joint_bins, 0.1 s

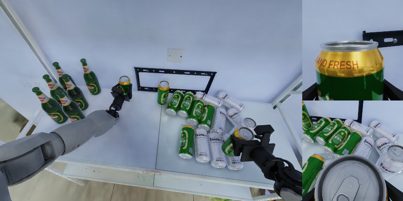R joints 18 -68 20 135 -65 -15 -38, 442 -243 225, 85 18 -50, 21 -98 1, 67. L joints 37 42 -71 -61 56 -47 -17, 749 309 120, 96 -15 24, -15 -99 -4, 67. Torso joints -37. Base. Head 8 52. Camera 149 68 767, 61 9 -79, 15 -99 0

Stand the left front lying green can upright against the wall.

128 128 128 128 128 128 128 73 125 126 136 130 125 128 133 74 128 128 128 128 128 128
